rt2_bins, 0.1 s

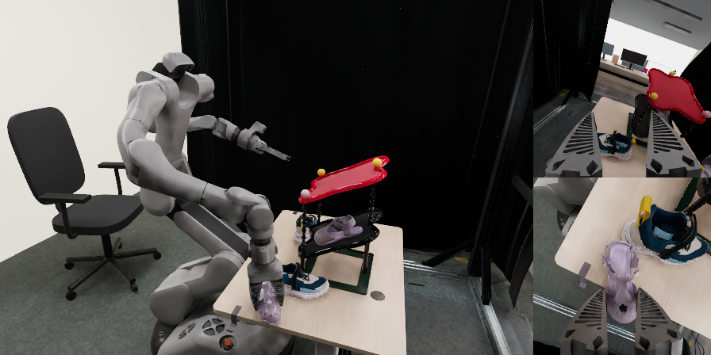R 492 -337 58, 5 11 -99, 88 46 9, 69. L 359 269 346, 94 2 -35, 14 -94 31, 119. Camera 780 -1136 786, -32 88 -34, 94 34 0

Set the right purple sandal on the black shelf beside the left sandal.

0 128 128 128 128 128 128 125 128 128 128 128 128 128 3
